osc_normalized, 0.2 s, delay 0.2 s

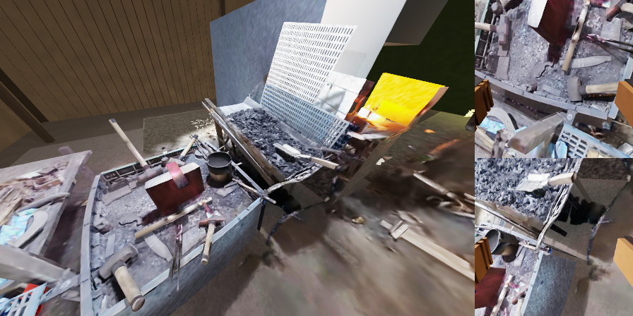R 430 -494 689, 78 2 -62, -40 -75 -53, 68. L 383 488 674, 56 -2 -83, -56 -75 -36, 68. Base. Head 0 38. Camera 262 2 845, 79 0 -62, 0 -100 0

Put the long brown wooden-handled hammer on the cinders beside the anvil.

[0.000, 0.000, 0.000, 0.000, 0.000, 0.000, -1.00, 0.000, 0.000, 0.000, 0.000, 0.000, 0.000, -1.00, 0.062, -0.013, -0.024, 0.000, 0.000]
